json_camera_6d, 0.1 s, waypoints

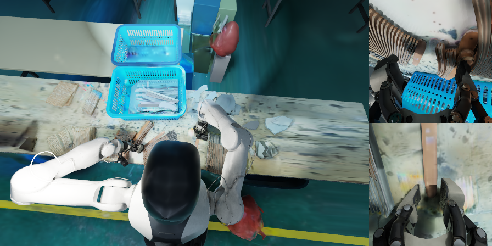R 100 89 1098, -14 75 65, -98 -21 4, 32. L -312 150 1042, 46 10 88, -80 -39 46, 85. Camera 1072, 1 -35 -94
{"right": {"position": [0.100, 0.089, 1.098], "rotation": [-0.160, 0.627, -0.763, -0.978, -0.207, 0.036], "gripper": 0.032}, "left": {"position": [-0.312, 0.150, 1.042], "rotation": [-0.393, 0.914, 0.097, -0.797, -0.392, 0.460], "gripper": 0.085}}

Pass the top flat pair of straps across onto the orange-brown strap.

{"right": {"position": [0.100, 0.089, 1.098], "rotation": [-0.162, 0.628, -0.761, -0.977, -0.209, 0.036], "gripper": 0.032}, "left": {"position": [-0.312, 0.152, 1.047], "rotation": [-0.396, 0.913, 0.098, -0.796, -0.395, 0.458], "gripper": 0.086}}
